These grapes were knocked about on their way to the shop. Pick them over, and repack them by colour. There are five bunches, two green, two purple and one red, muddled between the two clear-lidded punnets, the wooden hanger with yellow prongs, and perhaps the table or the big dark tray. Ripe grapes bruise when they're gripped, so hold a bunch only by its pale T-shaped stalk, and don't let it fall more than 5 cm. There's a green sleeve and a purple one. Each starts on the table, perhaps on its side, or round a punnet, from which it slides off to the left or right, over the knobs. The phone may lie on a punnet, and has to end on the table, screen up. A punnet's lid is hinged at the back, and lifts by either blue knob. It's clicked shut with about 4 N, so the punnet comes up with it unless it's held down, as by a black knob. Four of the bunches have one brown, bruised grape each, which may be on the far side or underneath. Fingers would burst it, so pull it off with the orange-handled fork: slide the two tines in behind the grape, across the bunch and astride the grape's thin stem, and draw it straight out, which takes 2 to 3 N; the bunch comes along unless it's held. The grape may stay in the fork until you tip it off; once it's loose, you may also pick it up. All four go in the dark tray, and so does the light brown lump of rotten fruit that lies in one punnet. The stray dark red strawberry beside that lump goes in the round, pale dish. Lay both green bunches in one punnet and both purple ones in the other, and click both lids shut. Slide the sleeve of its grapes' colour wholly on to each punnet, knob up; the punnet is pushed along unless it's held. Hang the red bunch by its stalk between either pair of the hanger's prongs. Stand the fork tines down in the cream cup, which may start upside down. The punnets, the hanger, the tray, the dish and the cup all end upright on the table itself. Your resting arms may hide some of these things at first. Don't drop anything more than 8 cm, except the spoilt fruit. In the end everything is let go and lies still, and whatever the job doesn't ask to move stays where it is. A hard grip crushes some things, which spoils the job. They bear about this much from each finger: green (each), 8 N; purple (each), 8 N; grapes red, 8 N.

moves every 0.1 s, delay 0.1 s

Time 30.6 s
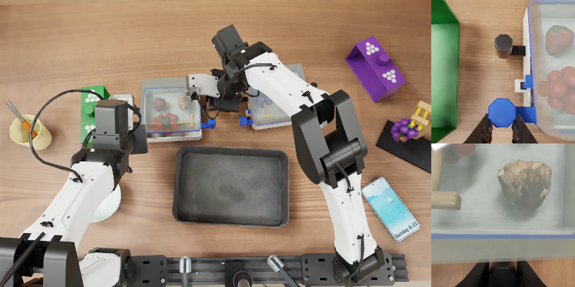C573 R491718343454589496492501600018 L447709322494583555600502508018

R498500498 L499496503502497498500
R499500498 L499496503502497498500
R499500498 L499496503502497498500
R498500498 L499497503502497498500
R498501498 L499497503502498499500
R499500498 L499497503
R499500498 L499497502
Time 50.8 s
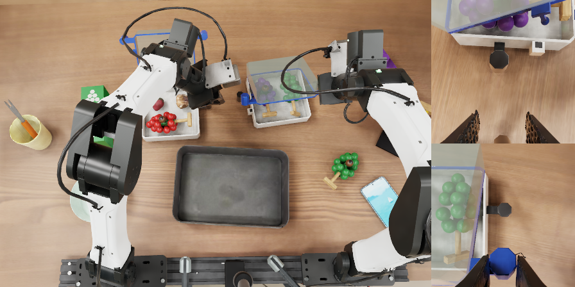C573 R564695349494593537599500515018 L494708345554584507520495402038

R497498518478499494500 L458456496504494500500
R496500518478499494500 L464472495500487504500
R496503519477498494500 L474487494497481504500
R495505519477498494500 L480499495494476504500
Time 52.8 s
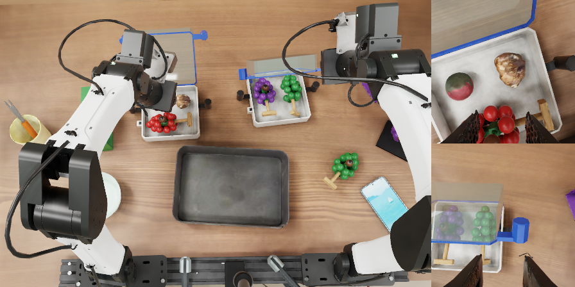C573 R559675350489581558599503515028 L468704339522594525597483481038

R490546467510501497500 L484505502493470505500
R487553469509502496500 L483504504494470505500
R484568474506503496500 L482504506495470505500
R484579479503504495500 L480505504494469505500
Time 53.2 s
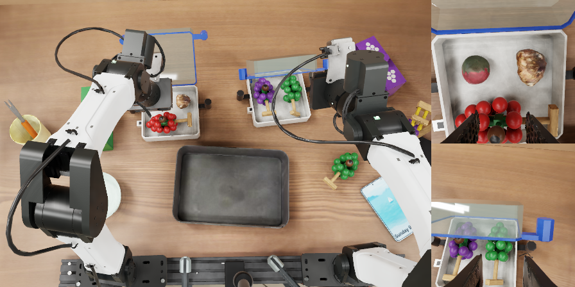C573 R550678346483560578598504519028 L465705338513597522599485508038

R487579489500505495500 L477506503494468505500
R491575497498506494500 L475506504494468505500
R499549515491506493500 L486505504497478504500
R504523529484506492500 L498504504499488502500
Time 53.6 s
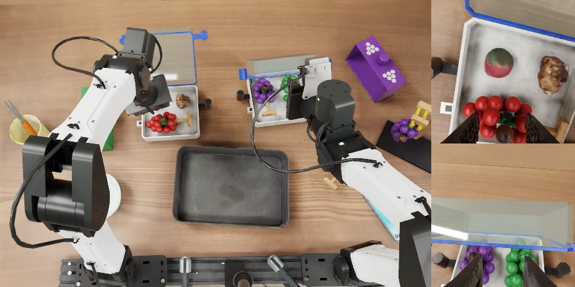C573 R543689348481551584598505519028 L462707337506598517593489534038

R504502544482505492500 L501503504500495502500
R502492552483503493500 L499503504500497502500
R503509550480502492500 L499503504500498502500
R501523549478501491500 L500503504500498503500
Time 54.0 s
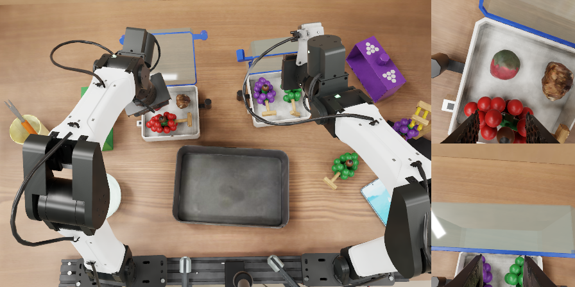C573 R541681366485564575599505516028 L462707338505598517592488537038

R499537549477500491500 L499503504500498503500
R499545549477499491500 L499503504500498503500
R500553543478499491500 L499502504
R501558538479498491500 L499500503
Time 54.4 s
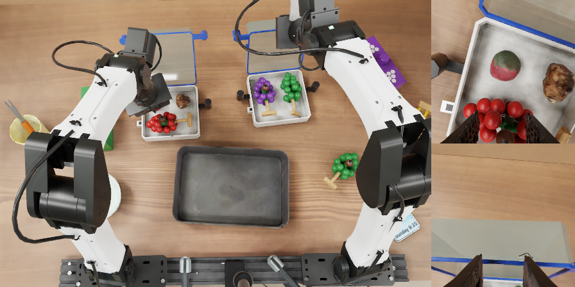C573 R539683384487579560599505515028 L462708338504598517592490538038

R500548518485498492500 L499499502
R498536502492499492500
R500529491493499493500
R503528491493499493500
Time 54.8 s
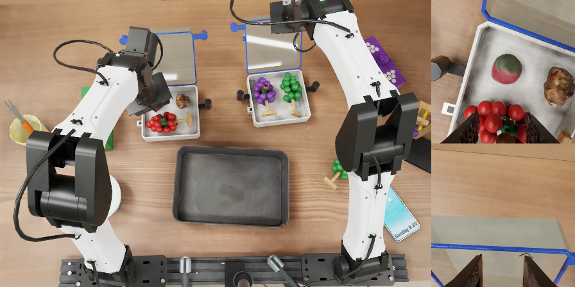C573 R538687390488582555599505515028 L461708338502598517592491539038

R504528492493499493500
R504528492493499492500
R504528492493499492500
R504528492493499492500
R503526493494499493500
R502525495495499494500
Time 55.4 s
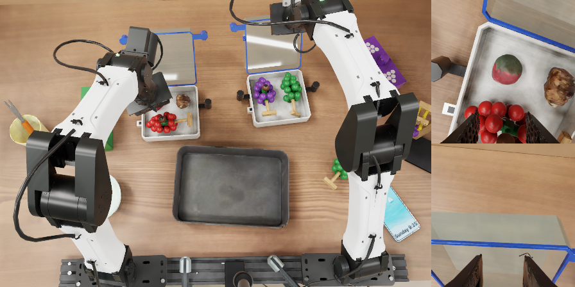C573 R538688389489584554599503515028 L461708338502598517592491539038

R503523496495500496500
R503519496496500497500
R503512496497500499500
R501505497
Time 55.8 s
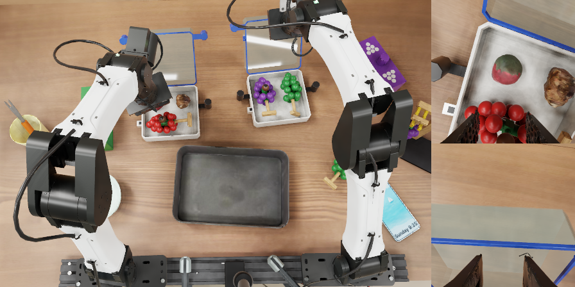C573 R538694388492586551599500516028 L461708338502598517592491539038

hold
hold
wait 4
R495485487499497500500 L499515500499507501510
R489470474498494499500 L497531500498513502510
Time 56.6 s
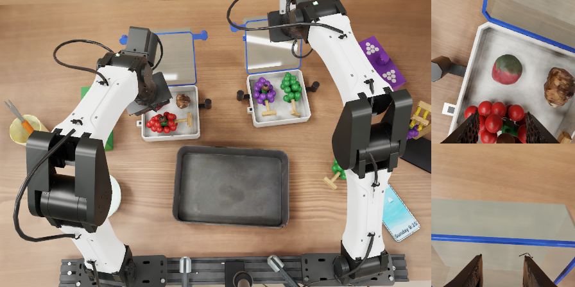C573 R539695387493587548599499516028 L461708340503598519592490538043

R479470465497486498522 L494539498496518504505
R468463466500479499522 L491543492494521505500
R466468467500475499510 L492536493495518504500
R468480468499473498500 L492530495496514503500
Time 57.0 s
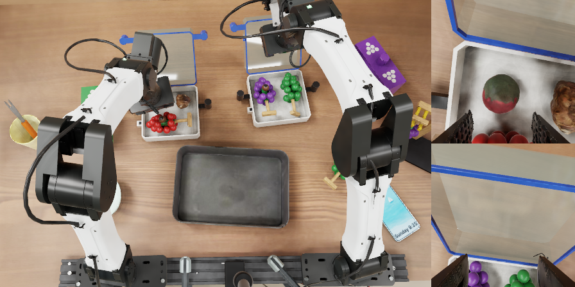C573 R532694375490592538595497531050 L461718342502598519597494521048

R470488468498472497500 L496521498498509502500
R471489468497472496500 L500515500499506501500
R471487468497472496500 L500510497498503500500
R470486470498472497500 L498508495
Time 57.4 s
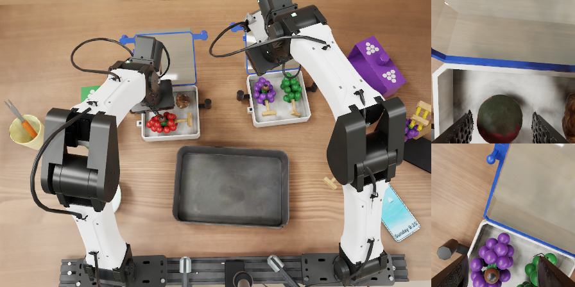C573 R524698363488596524583496556050 L461722344502598519599495515048

R470491472498472497500 L498505496
R470497474497473497500 L498504496
R475493477498476497500 L497504496
R479490481500478497500 L497504496
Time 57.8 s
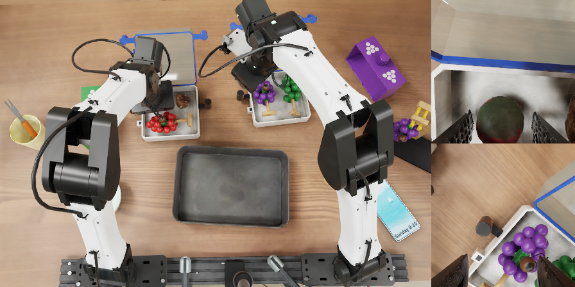C573 R515700352489598514565497576050 L461723344502598519599495515048

R486488492502485499500 L498503496499501500495
R491488499503491501500 L499503496499501500495
R495487504503496502500 L499503496499501500495
R496487505503498502500 L499503496499500500495
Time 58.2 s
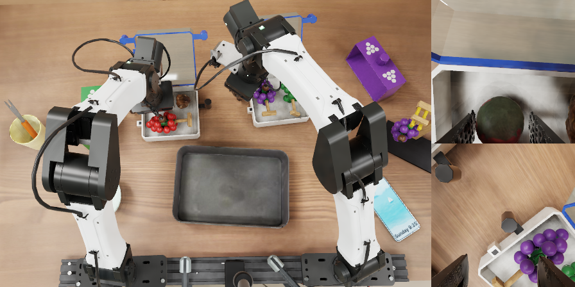C573 R513700349489599511556497583050 L461723344502598519599495514042

R496487505503498502500 L499503496499500500495
R495487506504499503500 L499502498499500500495
R496489505503499502500 L499500499500500500495
R497491503 L499500500500500500495
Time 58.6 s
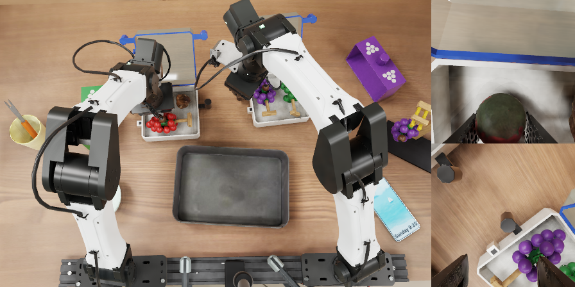C573 R512699349489599512555496584050 L461724343502598518599495513035

R497492503 L499500500500500500495
R498496500 L499499501500500500495
R499498499 L499499501500499500495
R499498499 L500499501500499500495
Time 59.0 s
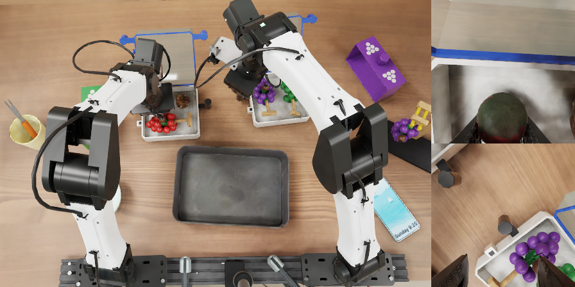C573 R512698350488598513555495584050 L461724343502598518599495513030

R499498499 L500499501500500500495
R500498499 L500499501500500500508
hold
R499498500
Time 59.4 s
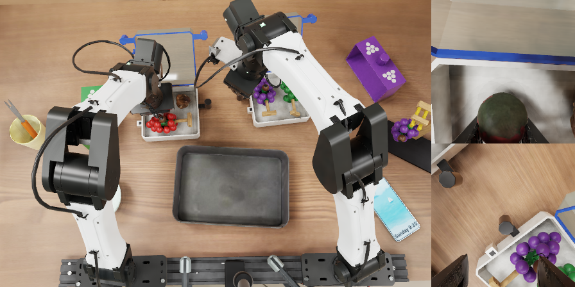C573 R512698350488598513555496584050 L461724343502598518599495513029

hold
hold
hold
hold
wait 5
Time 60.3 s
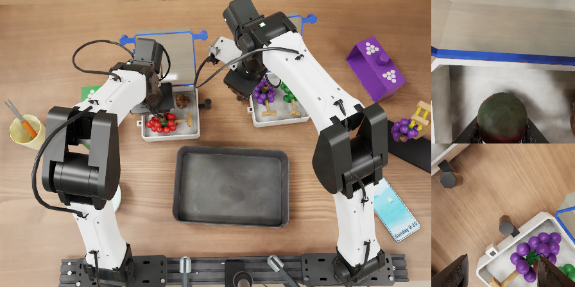C573 R512697350488598513554496584050 L461724343502598517599495513029

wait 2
L500480501502500500500
L500459501503500500500
L498437503505498500500
L495417508509497499500
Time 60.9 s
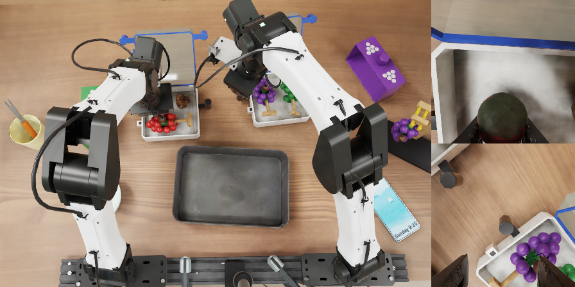C573 R512697350488598513554496584050 L460719340501599511599497513029

R486504500501501500500 L486411496511493500500
R471508499502502501500 L478417479509489501500
R453517495 L469455453504485501500
R444529492499503498500 L464490440502481501500
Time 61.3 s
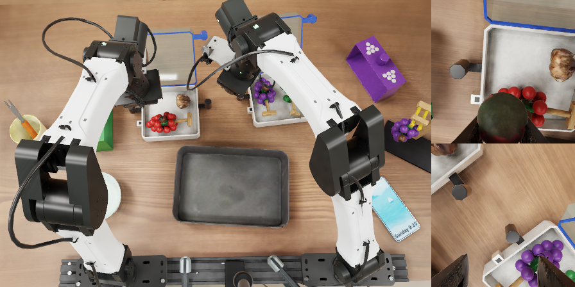C573 R503694349484597517553494584050 L455695335501599517598495521029

R443543490496504496500 L461515426498479501500
R447552488494505494500 L461522424497479501500
R461546492495505494500 L464518427499480501500
R470535498497504495500 L465515429500481502500
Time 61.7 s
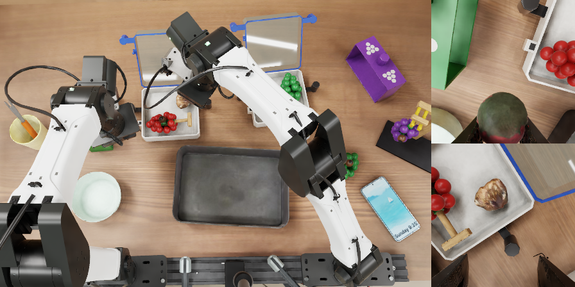C573 R481702344484598514552496586050 L443701310499599512591496541029

R487526502499504496500 L469516428499482500500
R498523505499503496500 L472519427498484499500
R506523505499503495500 L477522442499487500500
R507524505499503495500 L482524457501492500500
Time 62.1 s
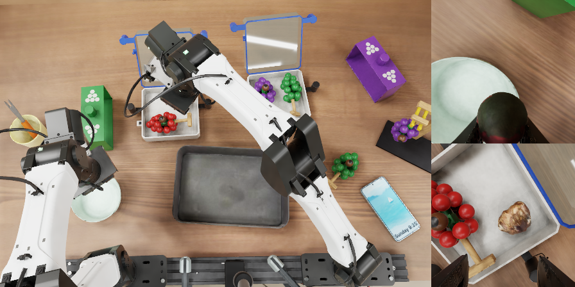C573 R476702343483597515552496585050 L432706287496599509579497561029

R508525504498503495500 L491531473500497500500
R508526503498503495500 L498537481497500499500
R507525502497502495500 L502534493498502500500
R507520501497502496500 L501529501500501500500
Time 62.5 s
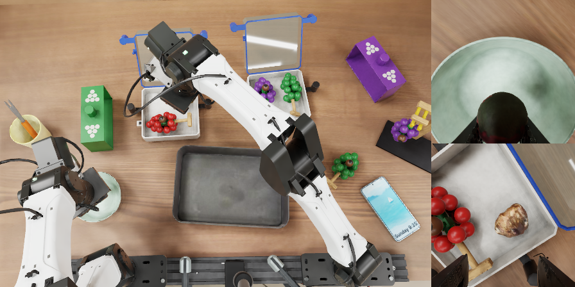C573 R476705344485598515553495585050 L428716282496599510577497564029

R506512500498501497500 L502518500
R504502501 L504511495
R503498500 L504507493
R501498499 L504506494
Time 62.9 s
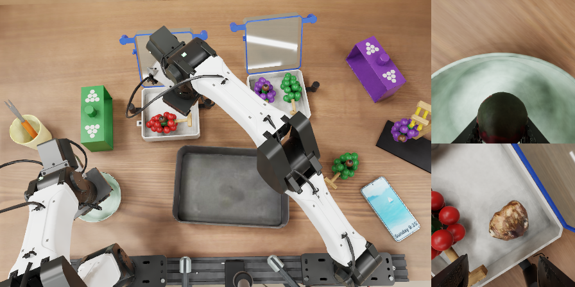C573 R477709344488598513554495584050 L428719284495599511577497564029

R500498499 L504506494499501500516
R500498499 L503504495499500500516
L501501498500500500509
hold
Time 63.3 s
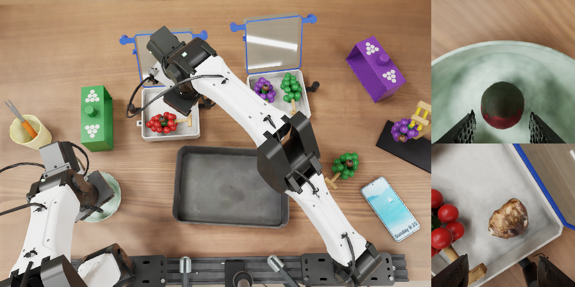C573 R478709344488598513554495584050 L429721282496599509577497564044

R499498500
R499497500
R499497500
R499498500
R499498500 L498490505503500502500
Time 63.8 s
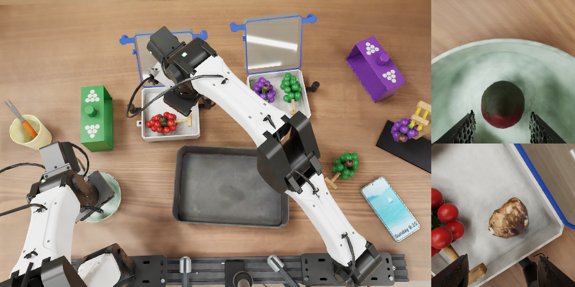C573 R478709344488598513554495584050 L429720282496599510577497564045

R499498500 L496481509505500502500
R499498500 L495470509504501503500
R499498500 L493462511504501503500
R499498500 L485447515507501506496
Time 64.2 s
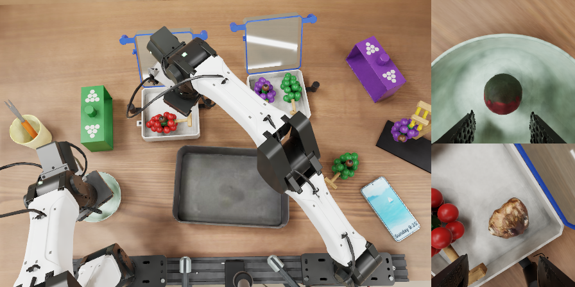C573 R478709344488598513554495584050 L428714282495599512577497564045

R499498500 L478437517510501509500
R499498500 L465429529517502514500
R500498500 L454427537521503518500
R500498500 L450455541521505518500
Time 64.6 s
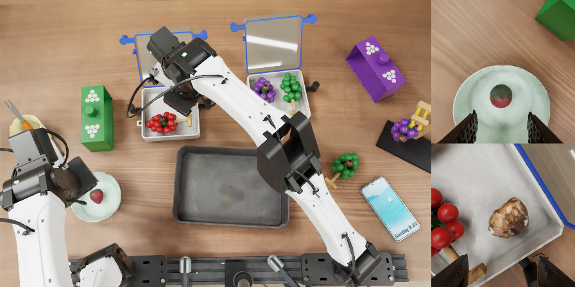C573 R478709344488598513554495584050 L420694291485595528577494563041

R500498500 L450482542520507517500
R500498500 L451502542519509517500
R500498500 L453516542518510517500
R500498500 L455520544519510517500
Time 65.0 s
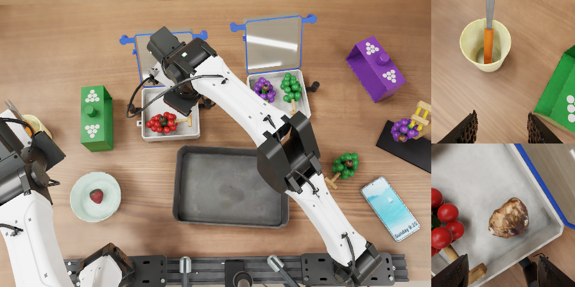C573 R478709344488598513554496584050 L399688310464573558581494558041

R499498500 L457521545519509517500
R499497501 L466526536515508513500
R499497501 L473532527510507509500
R499497501 L486528513503505503500
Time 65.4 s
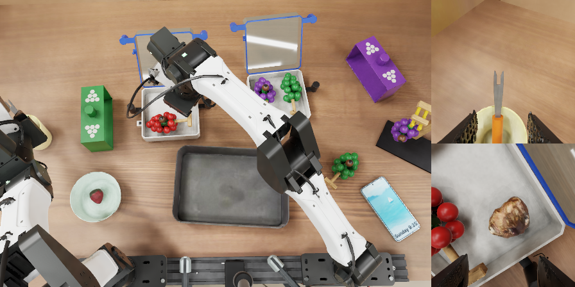C573 R478710344488599513554496584050 L384691326454545577585498552041

R499497501 L496520504498504499500
R499497501 L500509500498503499500
R499497501 L498505500
R499497501 L498505500
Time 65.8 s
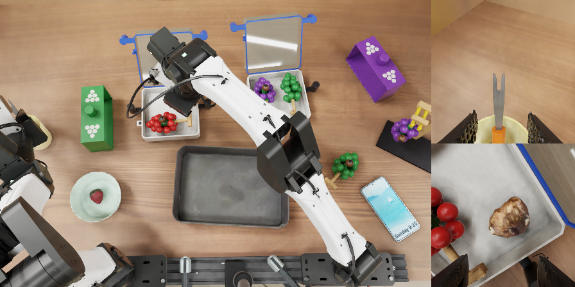C573 R478710344488599513554496584050 L383695327457546578587498549041

R499497501 L498505500
R499497501 L498505500
R499497501 L498503500
R499497501
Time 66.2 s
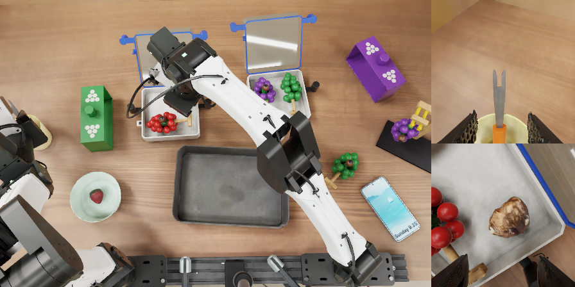C573 R478710344488599513554496584050 L383697327458547578587498549041

R499497501
R499497501 L499498501
R499497501 L499498501
R499498500 L499498501
L499498501
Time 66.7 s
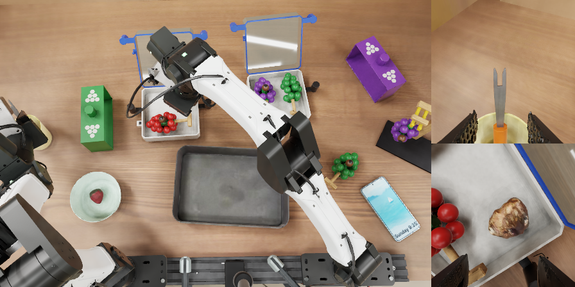C573 R478709344488598513554495584050 L383697327458547578587498549041

L499498501
L499498501
L499498501
L499498501
L499498500
L499498500
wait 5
R499511507 L496501510501498500500
R497519512501500501500 L493503519501497500500
R496527514 L491506522501496500500
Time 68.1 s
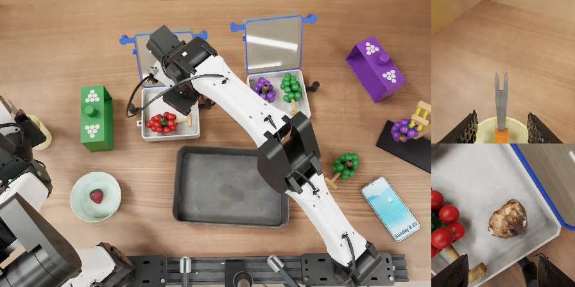C573 R476707346485598516554494584050 L381696330457545578587498549041

R501536510 L495507517501496499500
R503542508496500496500 L496507512500497499500
R502545506496500496500 L496506510
R502545504496500496500 L497506510
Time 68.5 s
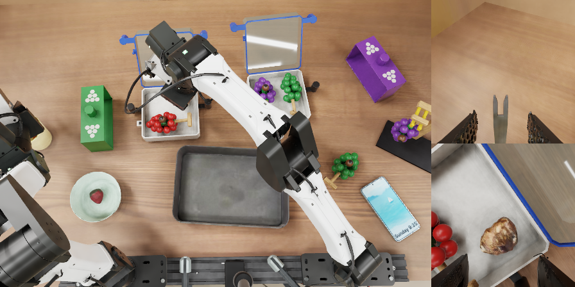C573 R475709349484597518554494584050 L378698334456545577586498551041

R502541502496500496500 L499506508
R503539499495500495500 L500508505
R502539498495500495500 L500509504
R501539496494500495500 L499510502
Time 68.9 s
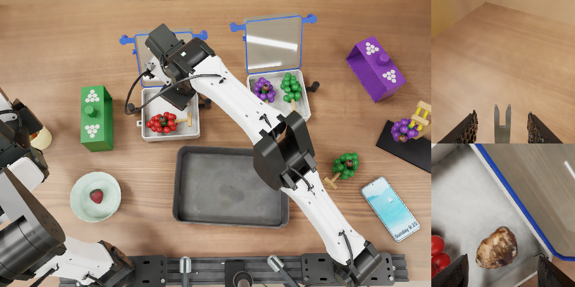C573 R474712350483597518555493584050 L377699336455545577586498551041

R501540494494500495500 L499511501498500499500
R501538494495500495500 L499508501
R503535495495500495500 L500505502
R504534496495500496500 L501504501
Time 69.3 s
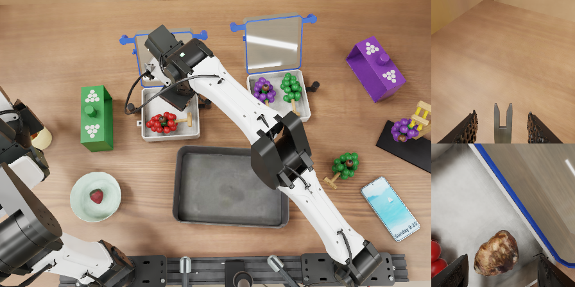C573 R474714350484597518554494584050 L377701336455546577586498551041

R504533496495500496500 L501505500
R504534495495500496500 L502505500
R504534495495500496500 L502505500
R505531494495500495500 L501505500
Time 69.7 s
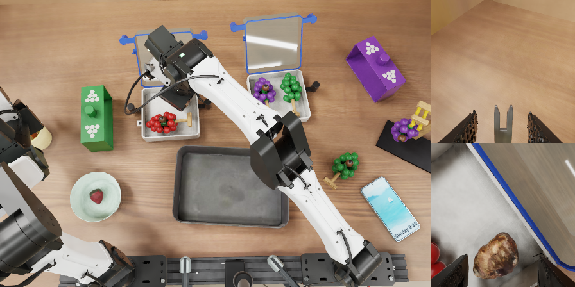C573 R473716351484597517554494584050 L377701336455546577586498551041

R505525494495500496495 L501504499499499500495
R503514496497500497495 L500502499500499500495
R501503499499500499494 L500501499500499500494
R499496501501500501494 L501501500500500500494
